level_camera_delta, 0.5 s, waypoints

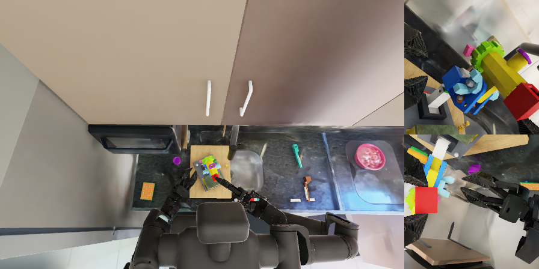R 92 1131 225, -79 19 59, -31 -94 -11, 40. L -39 1218 287, 48 15 86, 62 64 -45, 30. Camera 1347, 1 92 39, 100 -1 0

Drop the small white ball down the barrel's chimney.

R500495500521498452460 L495546508457495457501
